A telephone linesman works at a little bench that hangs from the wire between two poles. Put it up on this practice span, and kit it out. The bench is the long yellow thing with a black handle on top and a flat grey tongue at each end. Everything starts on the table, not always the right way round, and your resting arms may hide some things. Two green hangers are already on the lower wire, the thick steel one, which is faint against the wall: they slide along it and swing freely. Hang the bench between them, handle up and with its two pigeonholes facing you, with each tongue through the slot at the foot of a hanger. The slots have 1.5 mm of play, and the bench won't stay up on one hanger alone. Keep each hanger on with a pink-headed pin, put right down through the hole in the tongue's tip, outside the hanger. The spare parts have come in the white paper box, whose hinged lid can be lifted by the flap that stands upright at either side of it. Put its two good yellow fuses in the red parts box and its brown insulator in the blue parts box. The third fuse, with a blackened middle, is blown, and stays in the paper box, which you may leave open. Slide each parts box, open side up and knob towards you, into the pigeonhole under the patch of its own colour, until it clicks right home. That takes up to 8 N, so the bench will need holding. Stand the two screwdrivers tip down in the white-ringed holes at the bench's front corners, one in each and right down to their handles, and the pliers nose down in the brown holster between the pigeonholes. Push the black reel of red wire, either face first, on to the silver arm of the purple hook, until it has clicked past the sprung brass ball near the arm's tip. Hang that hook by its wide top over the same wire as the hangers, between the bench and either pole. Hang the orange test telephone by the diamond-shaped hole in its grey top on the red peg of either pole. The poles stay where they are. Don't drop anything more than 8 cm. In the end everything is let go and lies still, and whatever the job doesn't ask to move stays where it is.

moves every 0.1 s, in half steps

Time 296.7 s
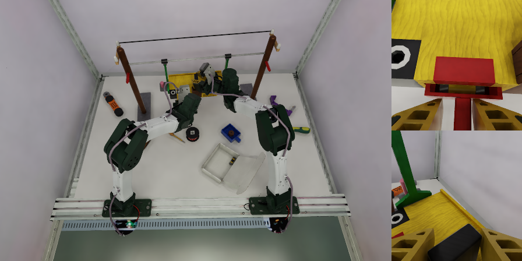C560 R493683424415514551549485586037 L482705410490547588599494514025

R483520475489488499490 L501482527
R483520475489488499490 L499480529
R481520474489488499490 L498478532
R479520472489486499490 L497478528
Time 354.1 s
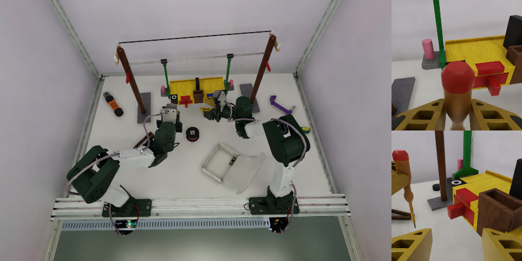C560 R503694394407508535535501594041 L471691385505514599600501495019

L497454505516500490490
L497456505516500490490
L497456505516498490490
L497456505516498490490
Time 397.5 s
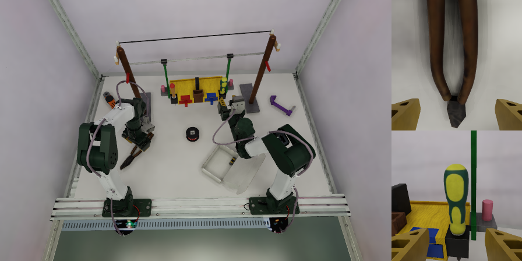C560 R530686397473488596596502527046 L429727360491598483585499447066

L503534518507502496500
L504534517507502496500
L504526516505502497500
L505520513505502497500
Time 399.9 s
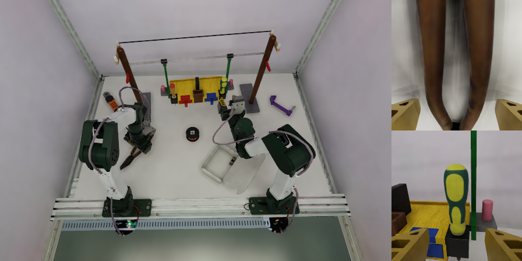C560 R530686397473488596596502527046 L429735361491598485585500447066

L505504503
L505504503
L504502501
L504502501
L504502501
L504502501
L504502501
L502502501
hold
R503502503496484499500 L502502500500502500460
R503506505491466496500 L502502500498502500460
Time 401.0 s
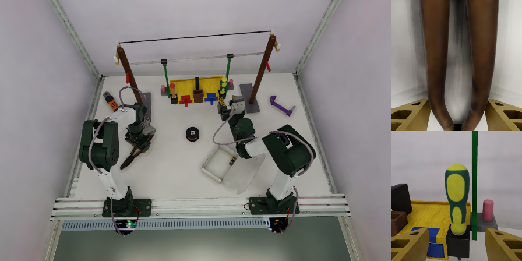C560 R530686397471489595596501529046 L429736361491599486585500447048

R498490509493452496500 L502502500498502500460
R490478511495442495500 L502502500498502499460
R474486505492434494500 L502502500498502499460
R467492498492430492500
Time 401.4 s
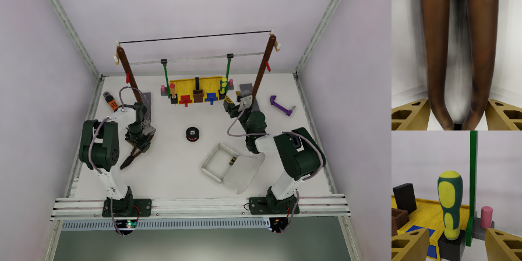C560 R534684400453492588588499547046 L429736361491599486585500447048

R468506496490438492500 L509472502501500498490
R470518495487444491500 L514444507505500497490
R470526495487450491500 L518414508509498496490
R475524500488460493500 L519410510511498493490
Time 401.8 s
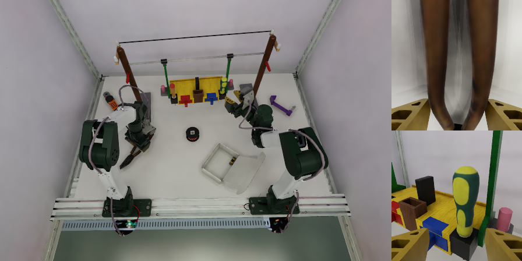C560 R533685400436497577577498564046 L429734362490598485585500447048

R482530501488456493500 L539402515524492490490
R486538502487452491500 L558404516535488485490
R490538502488458493500 L557418512531488486490
R491546498488454493500 L565422521539482484490
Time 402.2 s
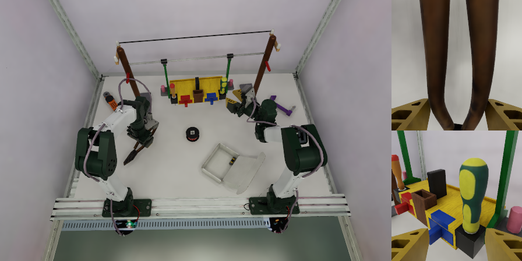C560 R532687400423501563563499577046 L436723364494600497585503447048

R488552493486448493500 L570428530545478480490
R491546496488456493500 L557440529539480484490
R490544486490454492500 L559438537547480484490
R487540474494450493500 L558436541554476484490
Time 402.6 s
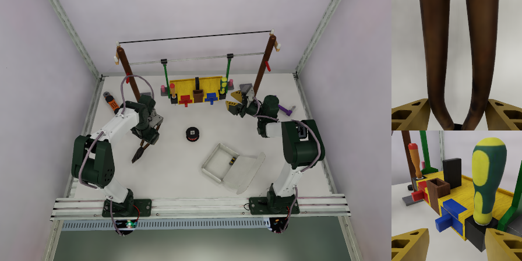C560 R532690399412505548548499588046 L444718365498599511588507453048

R489536482495460495500 L570428548562474482490
R495532487493472496500 L578416554567472479490
R496526493493482498500 L554424556557474481490
R500520498494488500500 L552422557559474479490
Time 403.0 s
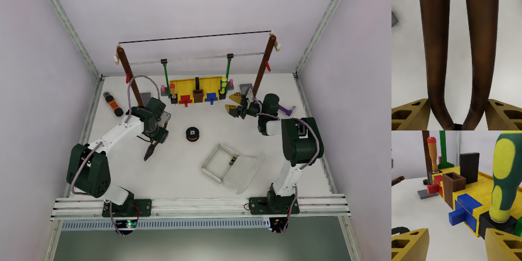C560 R531693397407507537537498593046 L454712367503596530591510460048

R501518504494492500500 L556420558561472478490
R503518505494492500500 L546424552555476482490
R503518505494494500500 L559412555560476476490
R504518507494494500500 L563402560565472473490
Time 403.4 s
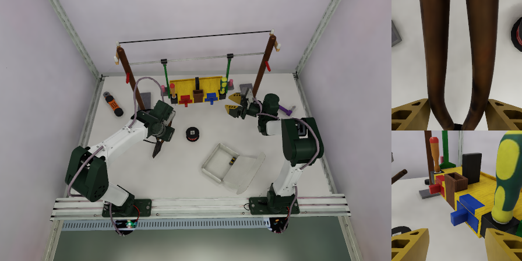C560 R530692397407507536536498593046 L462709370504590544594512467048

R504518507492494500500 L547408556558474477490
R504518507492494500500 L562410558561474474490
R504518507492494500500 L568414565565470473490
R504518507492494500500 L555422560558472477490
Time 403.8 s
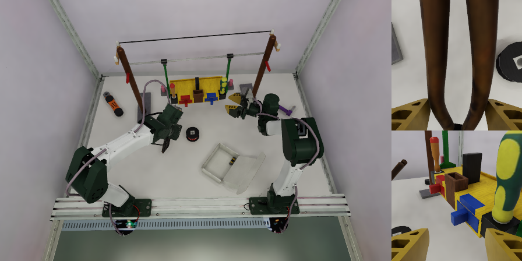C560 R530693397407507536536498593046 L471705373504581559596514474048

R504516507492494500500 L561410561561472472490
R501516506494496500500 L560402563562470470490
R500514502494496500500 L550402559559472471490
R500510500 L560390557562474468490
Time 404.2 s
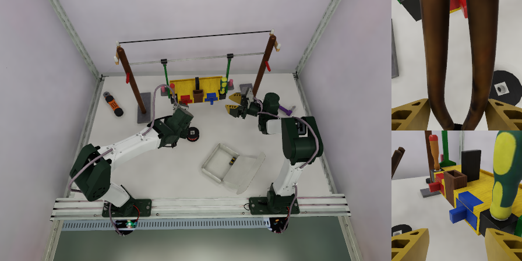C560 R531693397407507535535499594046 L478701376503570572597514482048

R499510502 L565378560565472463490
R500508502 L556382556561474464490
R500508502 L566372557566472460490
R500508502 L571360558570468457490
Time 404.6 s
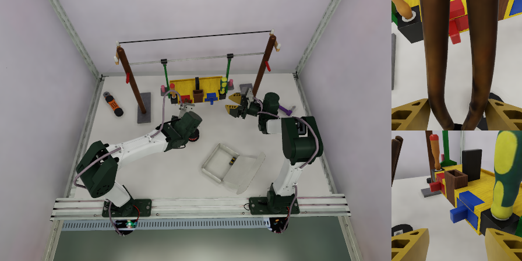C560 R531694397406508534534500594046 L486698379502557582598513489048

R500508502 L558368551562472459490
R500508502 L540376543552476460490
R500508502 L533376539552476462490
R500508502 L541374539555476463490
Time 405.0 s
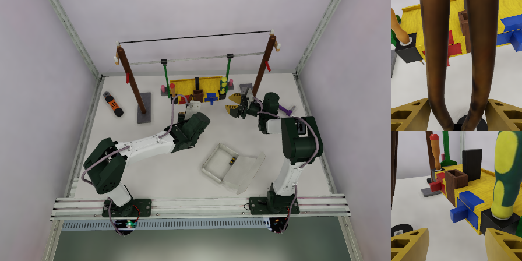C560 R531694397406508534534500594046 L492694382500545589599510495048

R500508502 L549376537555476465490
R500504502 L547378531553480466490
L532382527547482465490
L521392528543482468490
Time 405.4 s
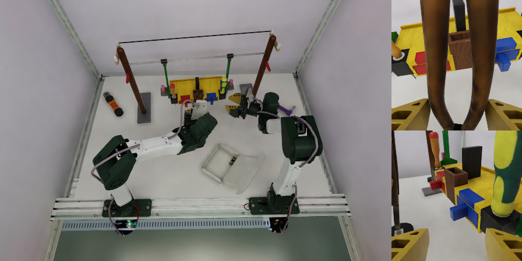C560 R531695398406508534534501594046 L497691384498534594600507499048

L519400526540482471490
L522410523537482476490
L524414521535484477490
L523412519535484477490
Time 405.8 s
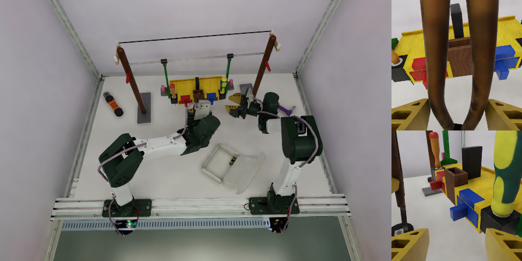C560 R531695398406508533534501594046 L500692386495528596600509503048

L521410519537484474490
L517408516534486473490
L514408513530488472490
L509408510528488472490
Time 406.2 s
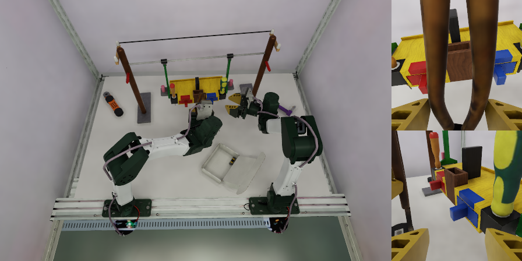C560 R531695398406508533534501594046 L501692387493524597599510504048

L508410508526488471490
L508412508524490471490
L508414508524490471490
L508416508524490473490
L508416508524490473490
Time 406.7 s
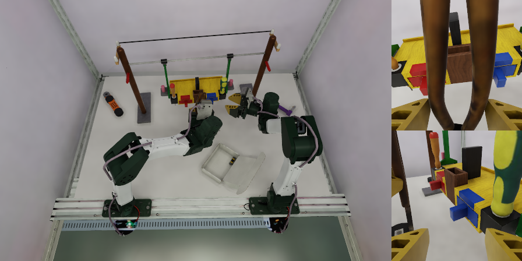C560 R531695398406508533534501594046 L501691387493523597599509505048

L508416508524490473490
L508418508522490474490
L508420508522490472490
L508420508522490472490
L508420508522490474490
L508420508522492474490
L508420508522492474490
L508420508522492472490
L508420506522492472490
L508420506522492472490
L508420506522492472490
L508420506522492472490
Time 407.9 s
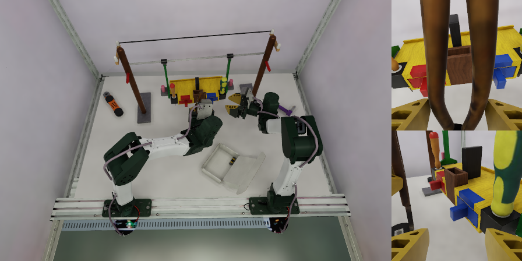C560 R531695398406508533534501594046 L501690387493522597599509506048

L508420508522490472490
L506424507520492474490
L503438505517494477490
L500456502512494482490
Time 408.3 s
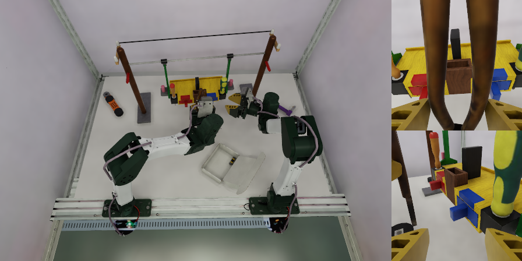C560 R531695398406508533534501594046 L502686387492518598600504508048

L500458502512496482490
L500460502510496483490
L500460502510496483490
L500460502511496485490
L500460502511496485490
L502460501511498485490
L502460501510498483490
L502460501510498483490
L502460501510498483490
L502460501510498483490
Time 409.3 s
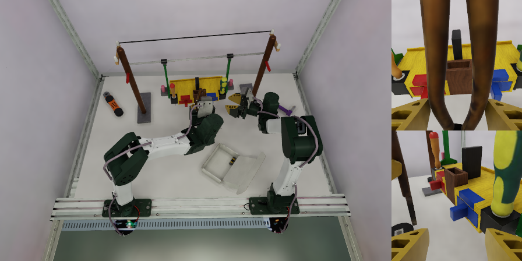C560 R531695398406508533534501594046 L502686387491518598600504508048

L502460501511498485490
L502462501511498485490
L500464502509498485490
L500466502509498487490
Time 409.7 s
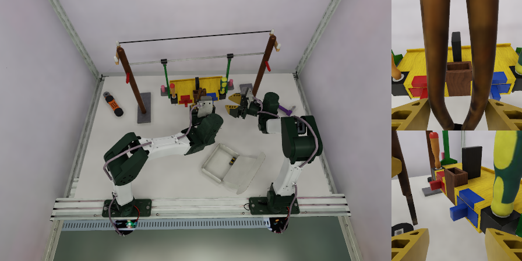C560 R531695398406508533534501594046 L502685387491517598600503509048

L500466502509498487490
L500466502509498487490
L500468500507498488490
L500470500508498490490
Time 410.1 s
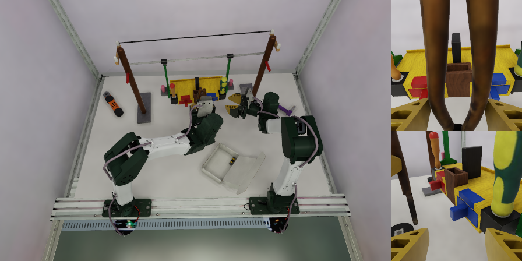C560 R531695398406508533534501594046 L502684388491516598600502509048

L500470500508498490490
L500470500508498490490
L500470500508498490490
L500470500508498490490
L500472500506498490490
L500476500504498493490
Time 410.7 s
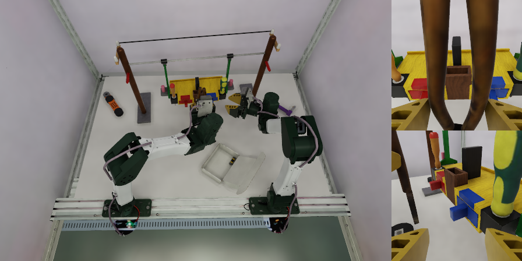C560 R531695398406508533534501594046 L502683388491515598600500509048

L498480500502500493490
L498484500503500495490
L498486499
L498486499
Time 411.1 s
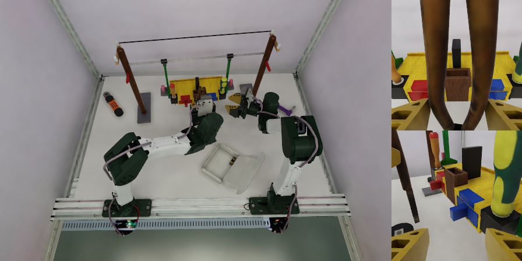C560 R531695398406508533534501594046 L503682388491514599600499510048

L498486499
L498488499
L498488499
L489442515499500494490
L479396532496502493490
L483374548493502496490
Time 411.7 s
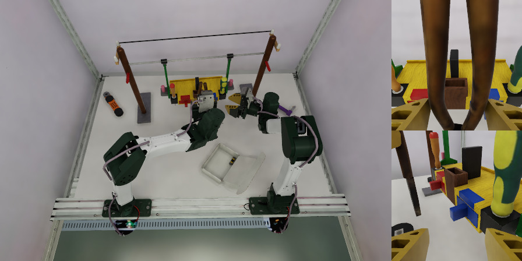C560 R531695398406508533534501594046 L503674390490514599599497510048

L483376554489502499490
L484406550486504503490
L492440543482510511490
L496494550481510515490
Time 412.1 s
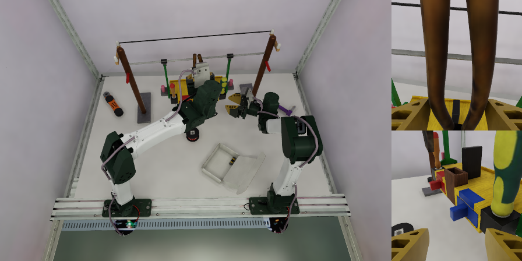C560 R531695398406508533534501594046 L500649398488511599599489513048

L503532559479510516490
L508560562480510518490
L514566548480512518490
L513544536486512512490
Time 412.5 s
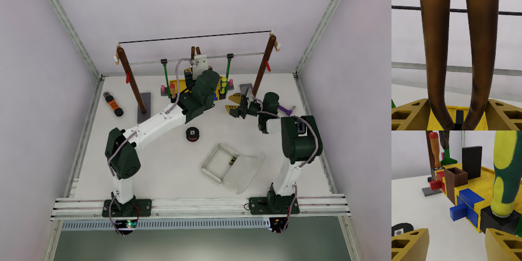C560 R531695398406508533534501594046 L498651405488515598599493513048

L510514531497510503490
L509512527498508500490
L508522525498506500490
L512532522497508503490
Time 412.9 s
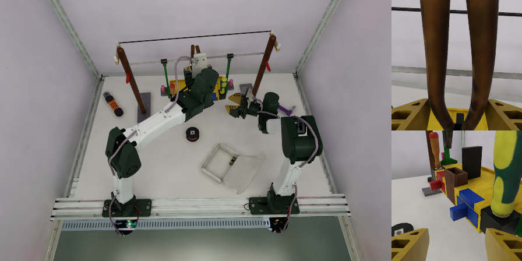C560 R531695398406508533534501594046 L498650407488514598599492513048

L515540519497508503490
L515546519495508505490
L515550517493508506490
L513552517491508506490
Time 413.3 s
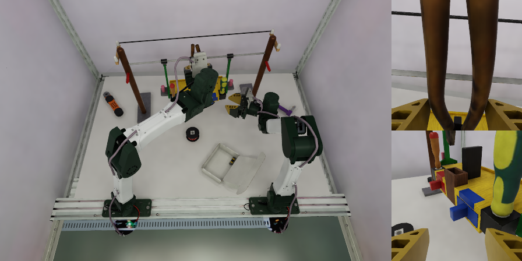C560 R531695398406508533534501594046 L498649407489513599599490513048

L512552515492508508490
L512552515492508508490
L512552515490508509490
L512550515489508507490
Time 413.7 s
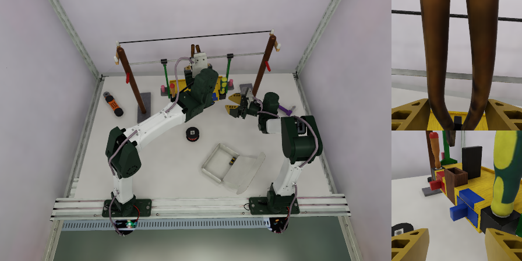C560 R531695398406508533534501594046 L498649407489512599599491513048

L512548515491508506490
L512550515491508506490
L512550515491508506490
L512550515491508506490
L512550515489508507490
L512550515489508507490
L510546514491506506490
L507540511491506506490
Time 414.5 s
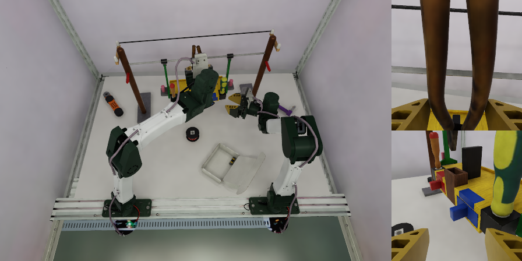C560 R531695398406508533534501594046 L499651408490513599599491511048

L507536511493504506490
L507536511493504506490
L505536511493504506490
L505534511493504506490
L505534511493504506490
L505534511493504506490
L505534511493504506490
L505534511493504506490
L504532509493504506490
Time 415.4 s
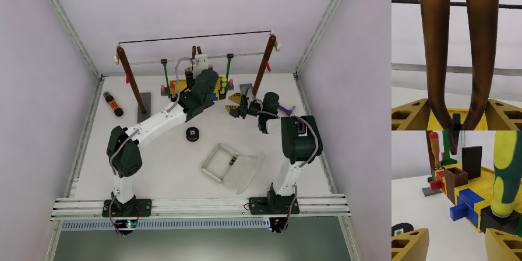C560 R531695398406508533534501594046 L499653408490515598599493511048

L505524505495504505490
L504510501
hold
hold
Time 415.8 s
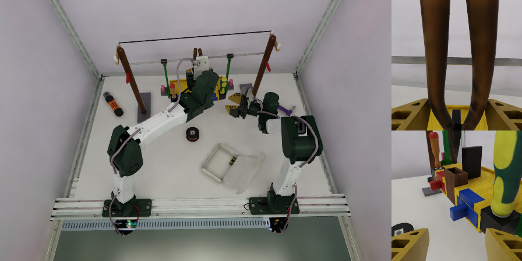C560 R531695398406508533534501594046 L500656409491516598599495510048

hold
L502498493506500500490
L503498489513500501490
L503494489512500499490
L499478490512498497490
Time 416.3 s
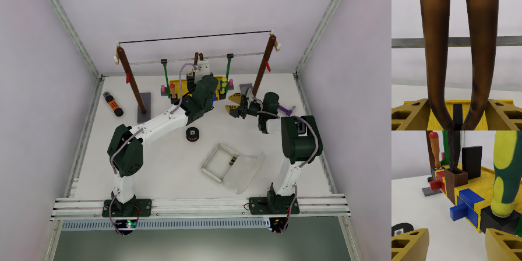C560 R531695398406508533534501594046 L500661409492516598600498509048

L496456491512498491490
L496458491510496491490
L495464489509496494490
L495466489509496494490
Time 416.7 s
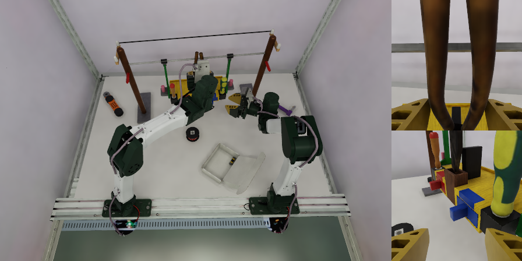C560 R531695398406508533534501594046 L500660409492514599600497508048

L495466489509496494490
L493466489507496494490
L493470487507496494490
L493470487507496494490
L493470487507496494490
L493470487507496494490
L493470487505496495490
L493470487505496495490
L493472487505496497490
L493472487505496497490
L493472489505496497490
L495472489505498495490
L495472489505498495490
L495472487505498495490
L495472489505498495490
L495472489505498495490
L495472489505498495490
L495472489505498495490
L495472489505498495490
L496474493505498497490
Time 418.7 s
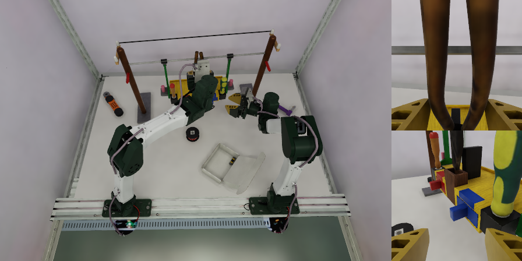C560 R531695398406508533534501594046 L500659409492513599600496509048

L498474499505498497490
L496476499505498497490
L494476500505498497490
L494476500505498497490
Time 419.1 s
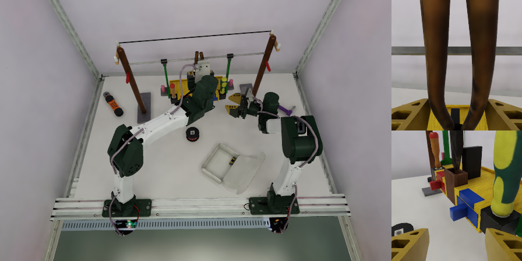C560 R531695398406508533534501594046 L501659409492513599600496509048

L496476499
L496478499
L496478499
L496478499
L496478499
L496478499
L496478499
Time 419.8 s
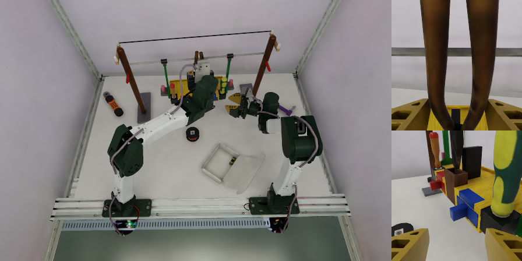C560 R531695398406508533534501594046 L500658409491513599599496509048

L496480501
L496480501
L496480499
L496480499
L496480499
L496480499
L496480499
L496482501
L498482500
L498482500
L498484500
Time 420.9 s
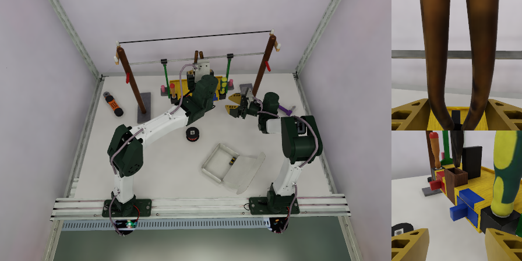C560 R531695398406508533534501594046 L500658409491512599599496509048

L498486500
L498486500
L498486500
L498488500
L498490499
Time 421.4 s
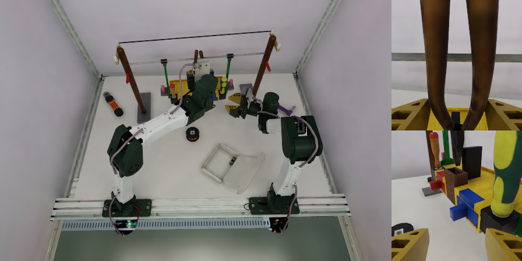C560 R531695398406508533534501594046 L500657409491511599599495510048

L498492500
L498492500
L497494497
L496494493
L496494493
